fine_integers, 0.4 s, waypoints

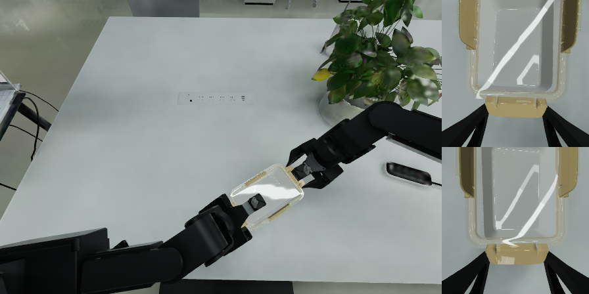R 413 -177 99, -10 34 -93, 84 53 10, 62. L 307 -6 81, 35 -36 -87, -83 -54 -12, 62. Base. Camera 221 27 593, 49 0 -87, 1 -100 0
41324,-17717,9921,-13607,-25154,-3755,6247,30709,-628,8135,25273,-14267,7490,6234,0,0,0

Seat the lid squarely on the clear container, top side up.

42875,-18186,9886,-13643,-25181,-3724,5122,32372,-989,8083,25247,-14253,7508,5174,-2,5,3
